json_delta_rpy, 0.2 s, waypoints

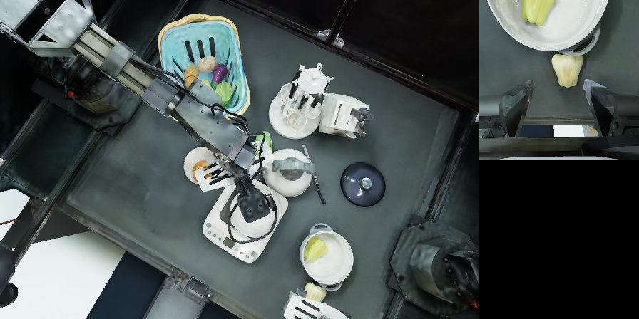R -204 -234 58, 0 -1 -100, 0 -100 1, 63. L -35 54 94, -5 -5 -100, 81 -59 -2, 39. Camera -117 0 707, 18 9 -98, 47 -88 1

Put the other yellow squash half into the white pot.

{"right": {"position": {"x": 10.6, "y": -13.7, "z": -20.0}, "rotation": {"roll": 0.4, "pitch": -0.4, "yaw": 0.0}}, "left": {"position": {"x": 33.0, "y": 31.9, "z": 59.0}, "rotation": {"roll": 1.6, "pitch": 2.0, "yaw": -2.9}, "grip": 0.63}}
